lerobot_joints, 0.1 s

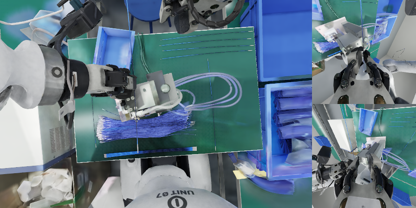R joints -124 77 137 -66 86 30 72, 466 -13 407, 0 50 -87, 0 -87 -50, 28. L joints 112 47 -134 -107 -89 26 -54, 355 72 380, 0 -59 -81, 0 -81 59, 1. Camera 310 25 750, 0 0 -100, -8 -100 0
{"right_j1.pos": -124.2, "right_j2.pos": 77.3, "right_j3.pos": 137.0, "right_j4.pos": -65.7, "right_j5.pos": 86.1, "right_j6.pos": 30.0, "right_j7.pos": 71.6, "right_grip.pos": 24, "left_j1.pos": 111.6, "left_j2.pos": 47.3, "left_j3.pos": -134.1, "left_j4.pos": -106.9, "left_j5.pos": -88.6, "left_j6.pos": 25.6, "left_j7.pos": -53.9, "left_grip.pos": 1}

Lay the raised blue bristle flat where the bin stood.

{"right_j1.pos": -124.9, "right_j2.pos": 79.1, "right_j3.pos": 137.8, "right_j4.pos": -64.4, "right_j5.pos": 87.0, "right_j6.pos": 30.9, "right_j7.pos": 70.8, "right_grip.pos": 24, "left_j1.pos": 113.0, "left_j2.pos": 48.5, "left_j3.pos": -136.0, "left_j4.pos": -106.5, "left_j5.pos": -89.6, "left_j6.pos": 26.6, "left_j7.pos": -52.6, "left_grip.pos": 0}
